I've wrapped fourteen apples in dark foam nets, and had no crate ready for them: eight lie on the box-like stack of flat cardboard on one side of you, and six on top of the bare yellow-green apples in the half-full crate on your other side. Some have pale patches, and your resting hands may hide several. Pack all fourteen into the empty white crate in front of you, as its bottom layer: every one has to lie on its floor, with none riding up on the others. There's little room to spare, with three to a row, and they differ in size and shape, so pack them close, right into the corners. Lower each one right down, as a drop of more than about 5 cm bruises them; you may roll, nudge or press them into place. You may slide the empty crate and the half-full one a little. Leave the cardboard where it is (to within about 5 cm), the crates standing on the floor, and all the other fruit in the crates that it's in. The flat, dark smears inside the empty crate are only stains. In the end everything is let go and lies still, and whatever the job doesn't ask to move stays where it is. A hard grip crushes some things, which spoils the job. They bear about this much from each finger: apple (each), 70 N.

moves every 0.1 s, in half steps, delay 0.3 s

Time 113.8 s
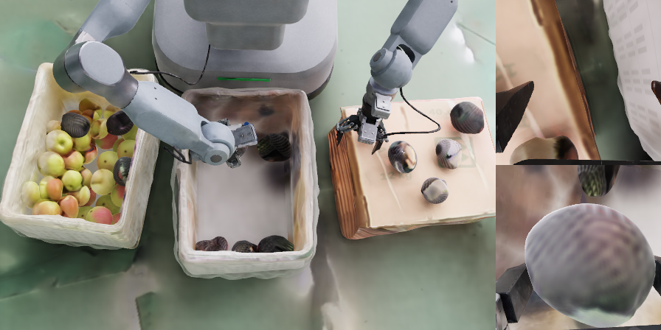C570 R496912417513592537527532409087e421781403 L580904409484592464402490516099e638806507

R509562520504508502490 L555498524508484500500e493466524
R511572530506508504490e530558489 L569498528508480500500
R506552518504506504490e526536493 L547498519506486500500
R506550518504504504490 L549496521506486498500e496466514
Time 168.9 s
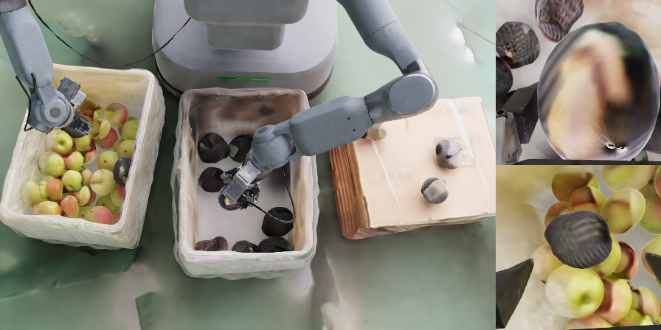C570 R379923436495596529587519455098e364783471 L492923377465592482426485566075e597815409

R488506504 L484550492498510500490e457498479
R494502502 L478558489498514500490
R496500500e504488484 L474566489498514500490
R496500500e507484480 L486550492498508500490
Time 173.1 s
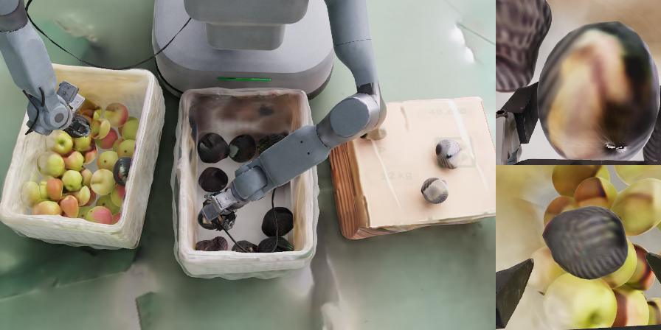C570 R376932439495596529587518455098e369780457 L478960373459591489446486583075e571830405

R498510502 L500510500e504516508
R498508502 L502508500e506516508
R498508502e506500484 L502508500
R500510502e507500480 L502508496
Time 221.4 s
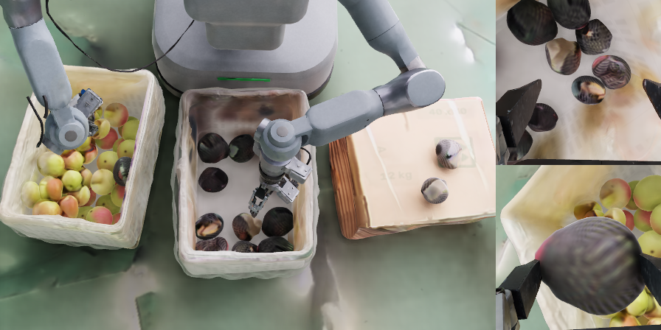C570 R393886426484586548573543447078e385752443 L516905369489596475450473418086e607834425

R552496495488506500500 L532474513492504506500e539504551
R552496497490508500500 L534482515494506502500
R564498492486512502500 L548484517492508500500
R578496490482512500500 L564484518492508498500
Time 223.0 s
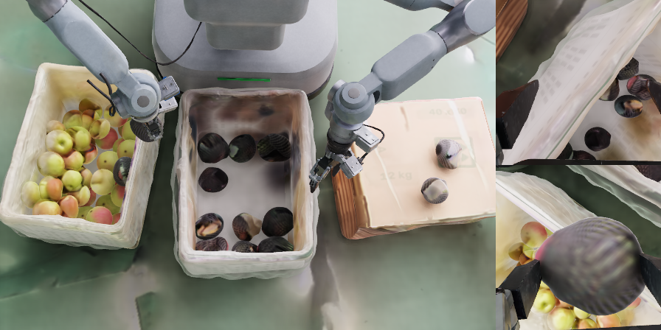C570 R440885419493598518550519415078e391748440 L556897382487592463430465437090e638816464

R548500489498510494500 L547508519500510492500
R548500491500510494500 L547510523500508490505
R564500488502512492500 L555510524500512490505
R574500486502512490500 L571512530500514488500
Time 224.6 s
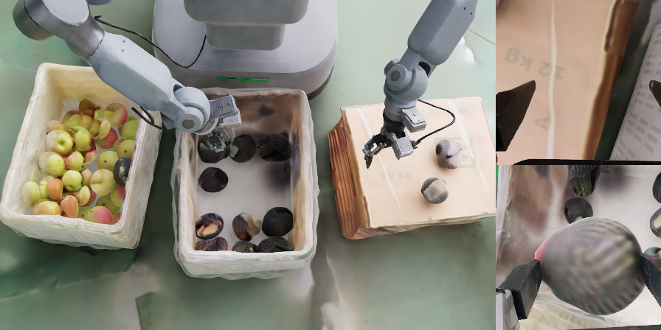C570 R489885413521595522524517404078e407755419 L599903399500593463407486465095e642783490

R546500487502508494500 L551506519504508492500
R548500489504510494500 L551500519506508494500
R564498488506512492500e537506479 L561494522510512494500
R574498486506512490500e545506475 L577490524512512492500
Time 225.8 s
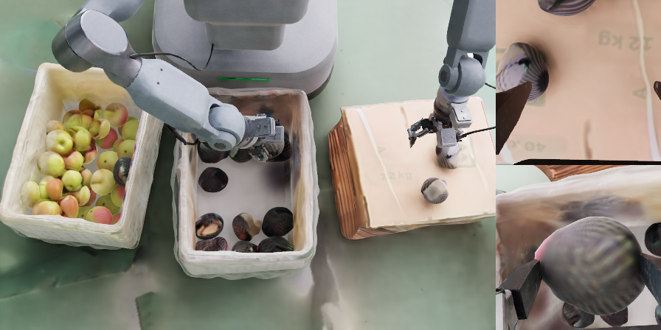C570 R523887409540588525504526403078e425764406 L632899411501598480401498488100e637765492

R518560500506514502500 L562512516506510496500e493476458
R510568498506516502500 L556520518504508496500
R506576502506516504500 L547524519504508498500
R502550500504510504500 L536516511e497492470
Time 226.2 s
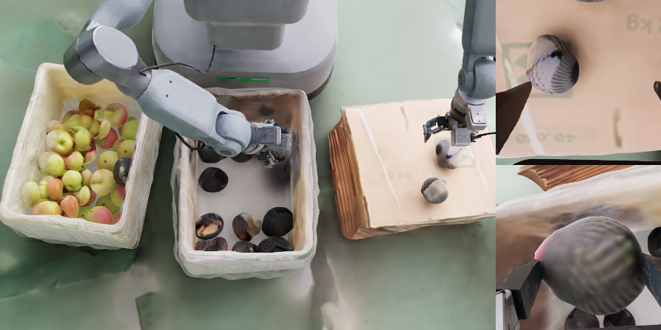C570 R527896408542588524496528404078e429770403 L641900414499599486400498496100e636761488

R504548500504508502500e498554492 L524512509502502498500e493484466
R506562496504514502500e494568492 L520510507502504498500
R504576502506516504500 L520512509
R504548502504510502500 L516508504
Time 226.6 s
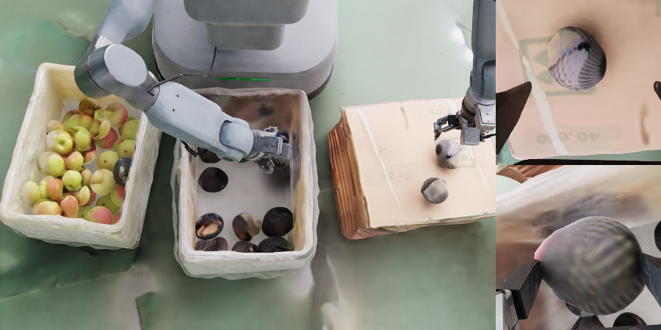C570 R529908408542588524487531406078e432780400 L648904417499599487400499501100e635760483

R504550500504510502500 L508506504e493488476
R504564496504514504500 L504504502e491484470
R504578500506514504500e500580502 L506500502
R502550500504510502500e492560504
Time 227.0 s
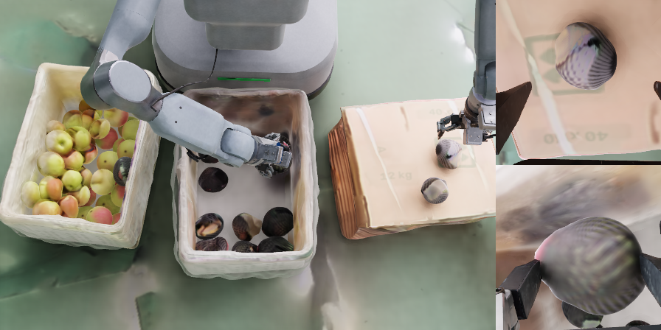C570 R530919408543588523479534408078e432791399 L651905418499599488400500502100e635759480

R504550498504512502500 L504500498
R506560496504514502500 Le493488480
R506570500504514504500 Le491486474
R502550500502510504500e500554510
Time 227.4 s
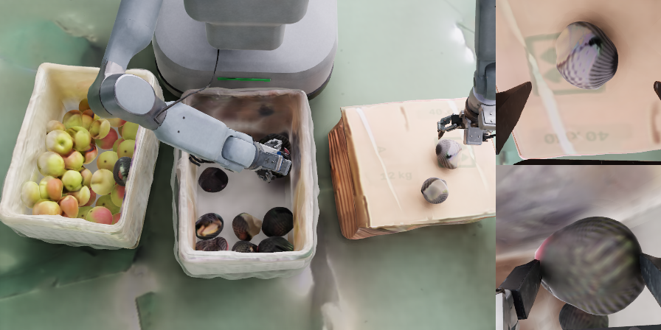C570 R531932409542588522471536412078e433803399 L651905418500599488400500503100e634757477

R502540498502508502500e494550512
R504536498504510500500
R500538496502508502500
R502530496502506502500 Le491488478
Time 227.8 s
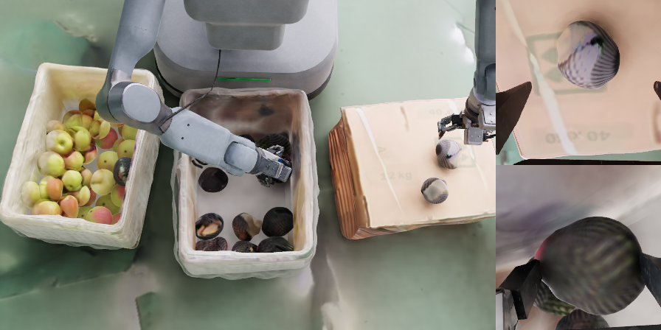C570 R532943409542588521463538415078e435813400 L651906418500599488400500503100e633756475

R504522498 Le491488478
R500516498500504500500
R500514500e492520508
R498514502502504500500e492520508
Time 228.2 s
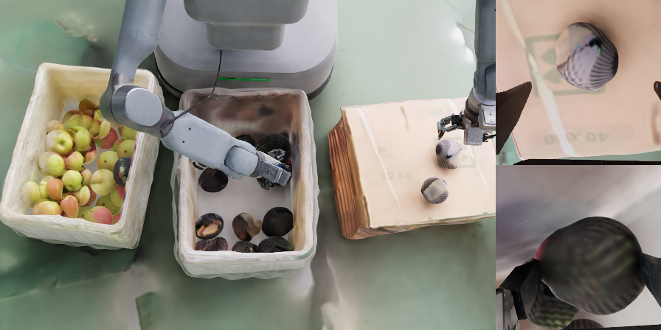C570 R533949409542588520459539418078e436819402 L651906418500599488400500503100e632755473

R498512498
R500512496
R500512498500504502500 Le492492484
R502508500 Le492492484
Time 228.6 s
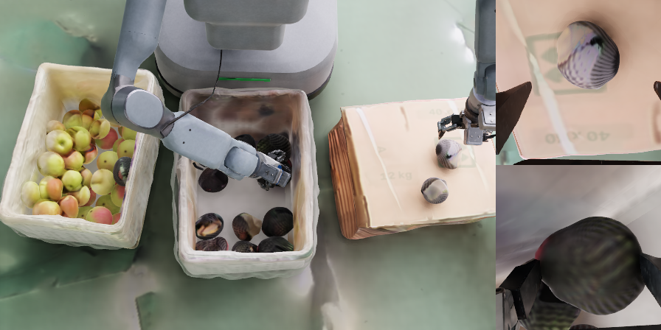C570 R533952409543588520457539419078e436823403 L651906418500599488400500503100e632754472

hold
hold
hold
hold
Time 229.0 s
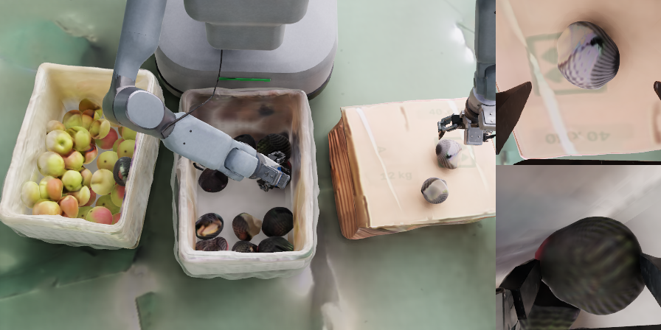C570 R533954409542588519455539419078e436824403 L651906418500599488400500503100e631754470

hold
hold
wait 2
R500502500 L500502498
R500506500 L500506498
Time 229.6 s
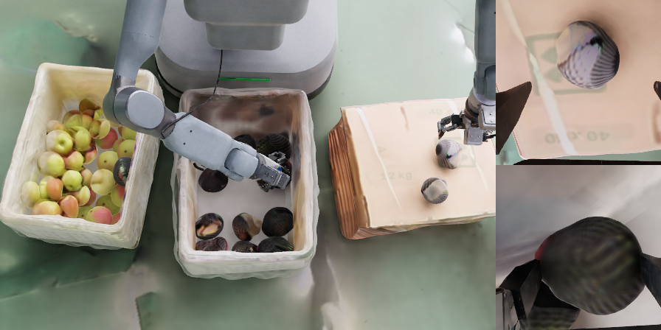C570 R533954409542588519455539420078e436824403 L651906418500599488400500503100e631754470

R500508500 L500510498
R500508500 L502514500
R498508500 L502514498
R498506500 L504510500
R500508502 L502508500
R500510500e496514506 L504510498e500506490
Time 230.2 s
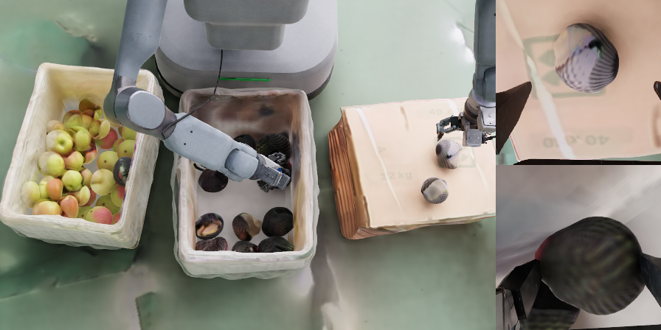C570 R533955409542588519455539420078e436825403 L651908417499599488400500502100e632755470

R500510502e496516508 L502514498e502508488
R500506500 L502510500
R500506498 L502508500
R500506498 L502510498
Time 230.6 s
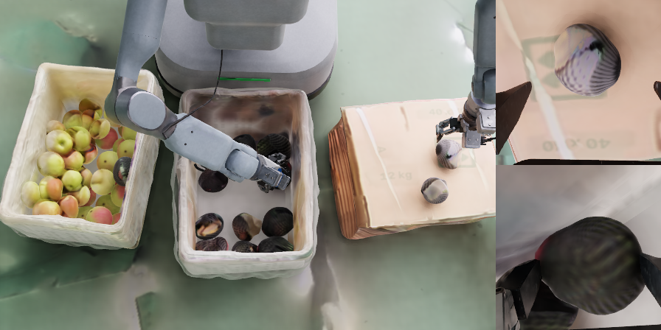C570 R533957409542589519455539419078e437826404 L651909417499599488400500503100e633757469

R500508500 L502514496
R500506500 L504510498
R500508500 L504508500
R500510500 L504510500
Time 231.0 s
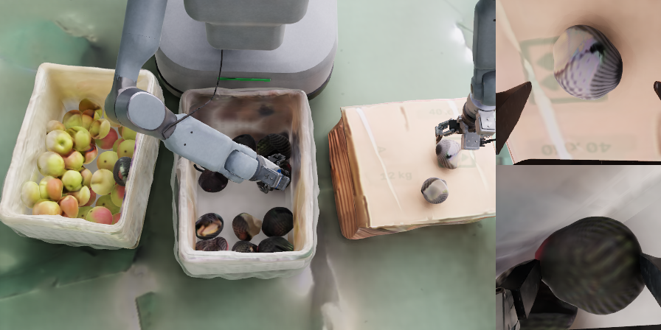C570 R533958409542588519455539420078e436828404 L651911417499599488400500502100e633758468

R500512500 L502514500
R500508502 L502510500
R500508502 L502510500
R500510502 L504510500
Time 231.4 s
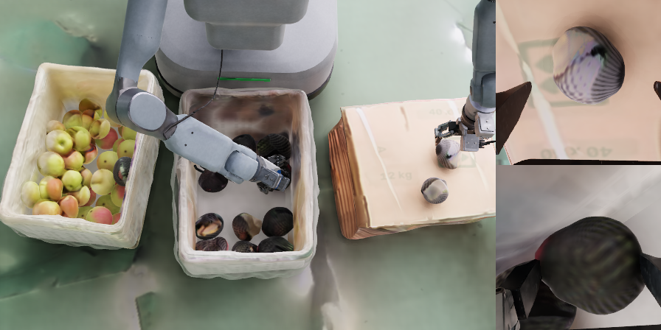C570 R533959408542588519455539420078e437829405 L651913416499599488400500503100e634760468

R500512502e496516508 L502512500e502508490
R500508500e496514508 L504510500e500504490
R500506500 L504510500
R500508500 L504510500
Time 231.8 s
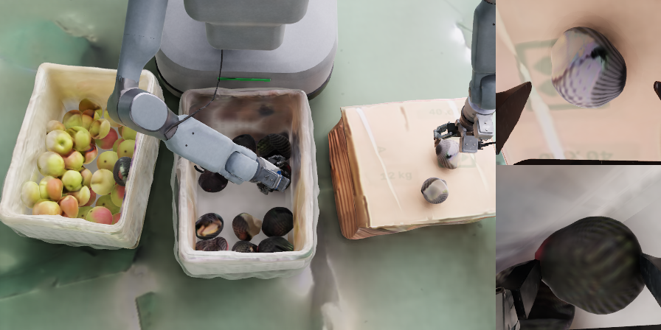C570 R533961409542589519455539419078e437830405 L651915416499599488400500503100e635762468

R500510500 L502512500
R500508500 L502510500
R500508500 L502510500
R500508502 L502510500
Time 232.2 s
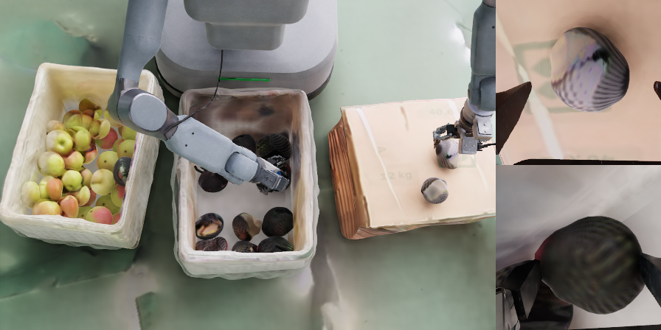C570 R533962409542588519455539420078e437832406 L651917416499599488400500502100e635764467

R502508504 L502512500
R502506504 L504508500
R502504506 L504510500
R504504508 L504512500
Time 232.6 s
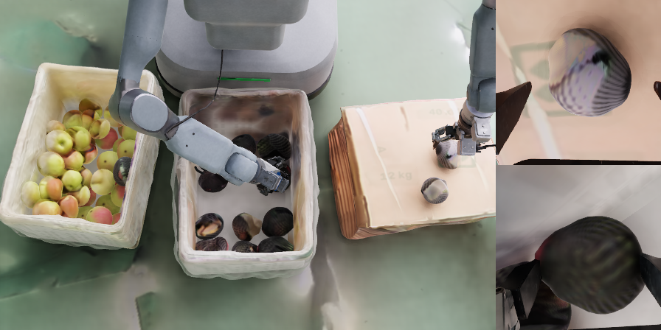C570 R533963409542588519455539420078e438833406 L651919416499599488400500503100e636766468

R504504512e496512508 L502512500e502508492
R506502514e494512508 L502512500e500506492
R508500516 L504512500
R508498518 L504512500
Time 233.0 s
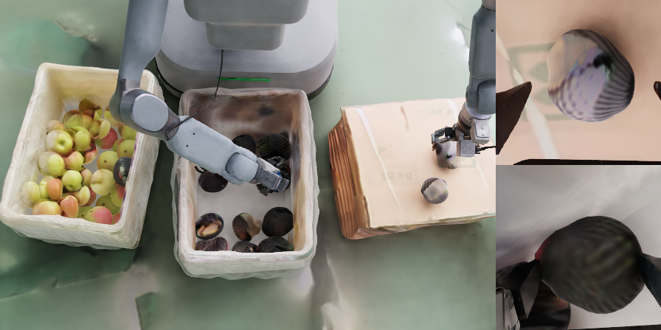C570 R533964409542589519455539419078e438833407 L651921415499599488400500503100e637768468

R500500500500500500500 L500500500
R500500500 L500500500
hold
L500504502
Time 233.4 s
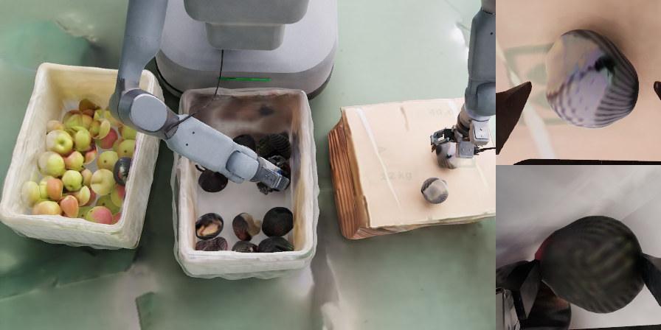C570 R533965410542589518455538419078e437835408 L651923415499599488400500503100e637769467

hold
hold
L502506504
L504510504
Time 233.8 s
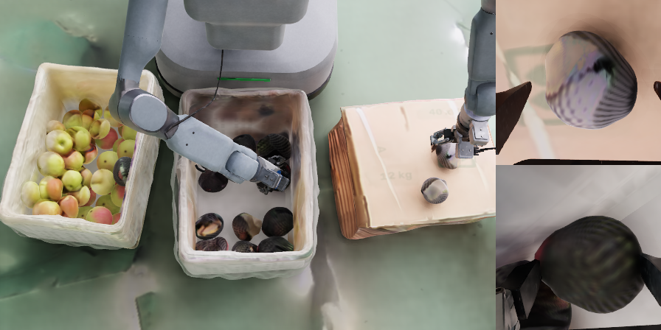C570 R533965410542589519455538419078e437835408 L651923415499599488400500502100e637769467

L502512504
L504512502
L502508502
L502510502
L502510500
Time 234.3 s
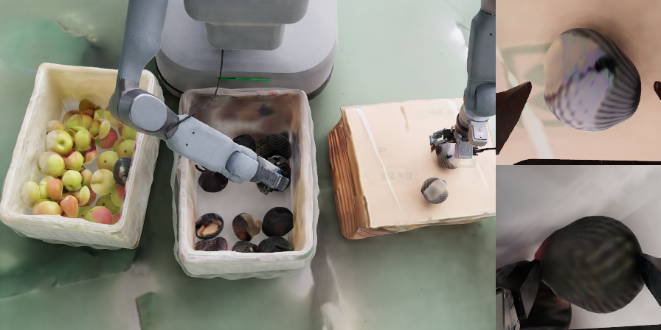C570 R533965410542589519455538419078e437835408 L651924416499599488400500503100e638771467

L502512500
L502510498
L502510500
L502506500e498502492
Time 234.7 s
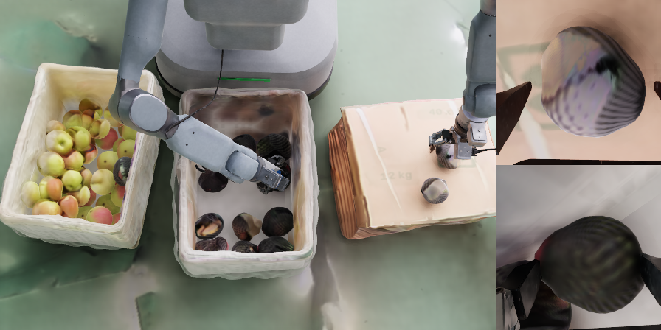C570 R533965410542589519455538419078e437835408 L651926416499599488400500503100e638773468

Le498496492
hold
hold
hold
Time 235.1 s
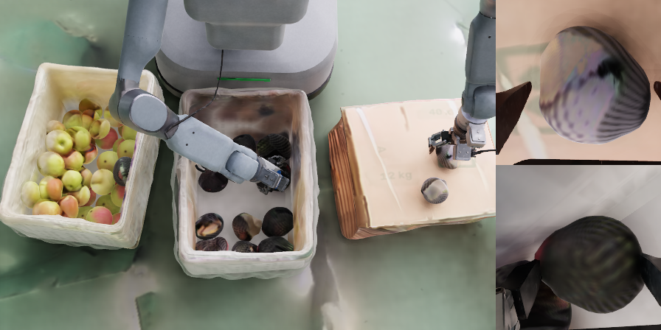C570 R533965410542589519455538419078e437835408 L651928416500599488400500503100e639774468

R500496500
R500490500
R504490506
R506492510
R506494512
R508494516
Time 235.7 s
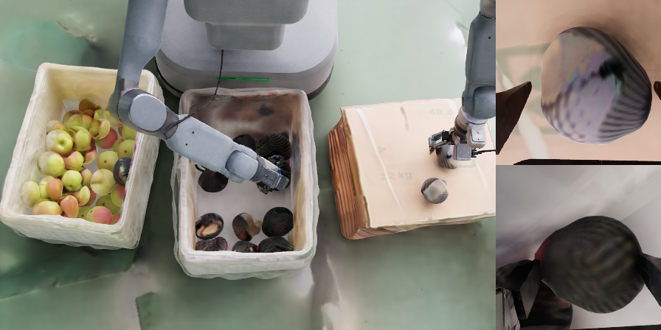C570 R533964410542589518455538419078e437834408 L651928416500599488400500503100e639774468

R509494520
R511494520
R511498520
R511500520
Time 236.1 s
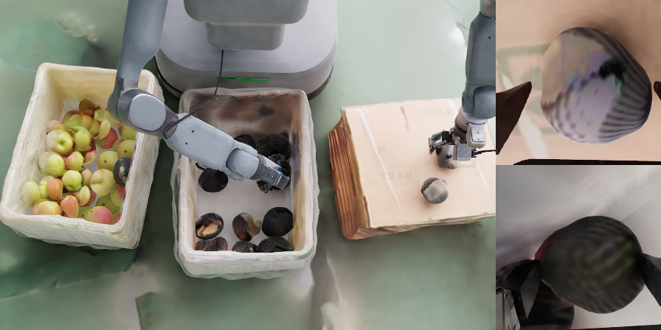C570 R533964411541589517454537419078e436834408 L651928416500599488400500503100e639774468

R511504520
R512506518
R514506518
R514506516
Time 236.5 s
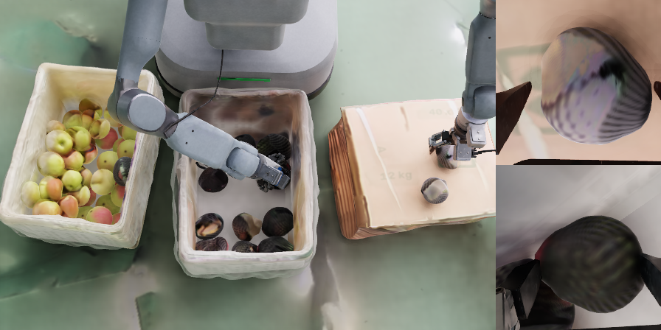C570 R533964411541590517454536419078e436835408 L651928416500599488400500503100e639774468

R514506514
R514506512
R514506512
R514506512
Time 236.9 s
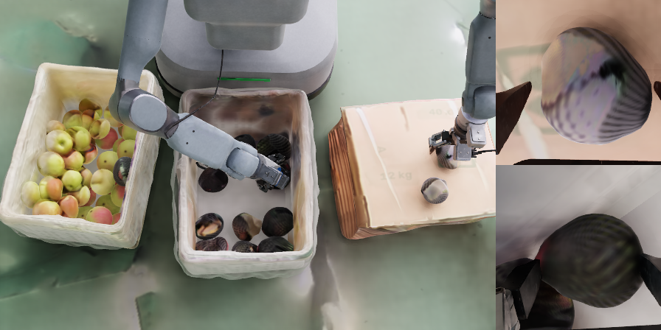C570 R533966412541590517453537420078e437836408 L651928416500599488400500503100e639774468

R514506510
R514506510
R514502508e502512506
R514498508e500510506
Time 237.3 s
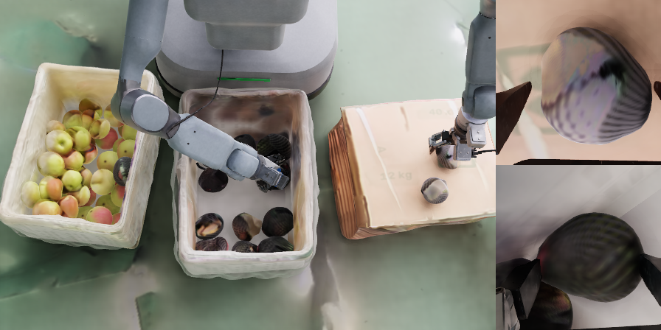C570 R533968412541590518454537420078e438837409 L651928416500599488400500503100e639774468

R514494508
R514492508
R514492508
R514494508
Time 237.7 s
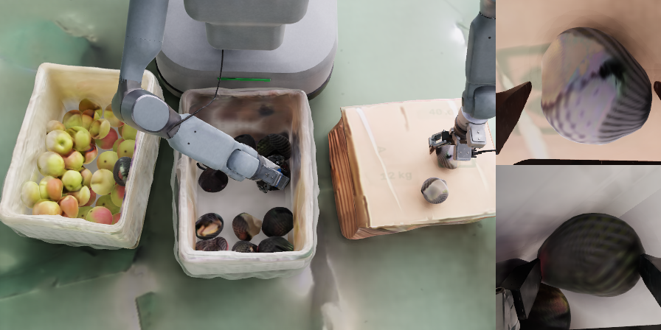C570 R533970412541590518454537419078e438839410 L651928416500599488400500503100e639774468

R514494508
R514492508
R514492508502500498514 L500500500500502500460
R514494508502500498510 L500500500500502500460
R512494510500498498506 L500500500500500500460
R502500506 L498500502500500500460
R500500506 L498500502500500500460
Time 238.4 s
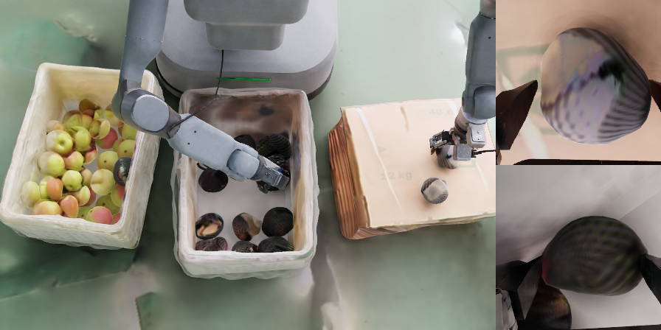C570 R534969412541589518454537420084e438839410 L651928415500599488400500503084e639774467

R500500506 L498500502500500500460
R496476504 L498482502
R490454500 L500462502
R484418496 L500428498
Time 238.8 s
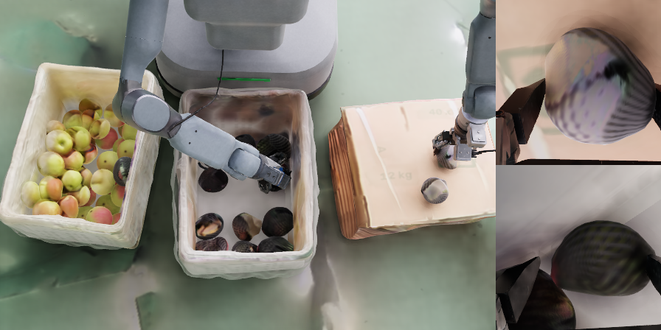C570 R535969413542589518454537419088e437838410 L652928415500599488400500503077e638773467

R476396487 L498406498500502502490
R482384494 L494396492502504512490
R492382506 L492396486506504518490
R496382514498500502500 L499396478506504518490
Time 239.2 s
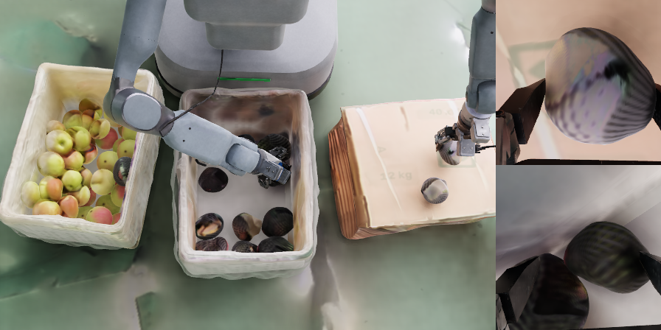C570 R533957414542589519455539419087e432832407 L651918416499599488400500503076e635764465

R496382512 L501394470503504520490
R498400508496500502500e488420482 L507426478502502514490
R496426504e502422482 L512460484500500504490
R490450500496498504500 L504478494502500502490e485488478
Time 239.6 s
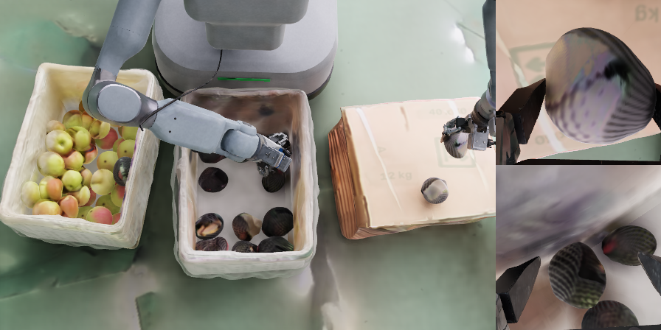C570 R532934416542589518454538420087e424819405 L647897413484598492401484506076e628751463

R490464500 L502480494502502502490e483486474
R490470496e510448490 L506484496502502502490
R490476492e516442488 L504494498
R490482492 L506496496
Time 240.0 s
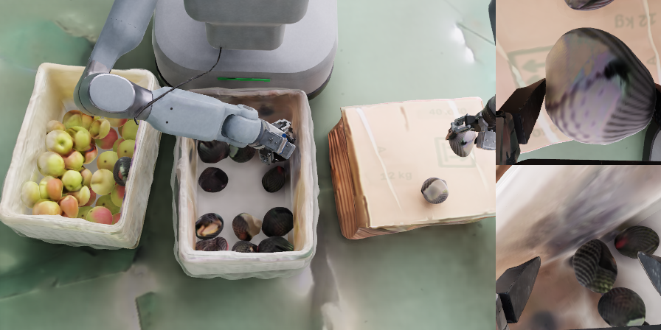C570 R533919418542589518455538419087e423806402 L647889411479597494402479506076e625747461

R490488494 L504498498e490494484
R492490494 Le488492482
R492490492e516462494 L504498500
R492490490e518456494 L504500502
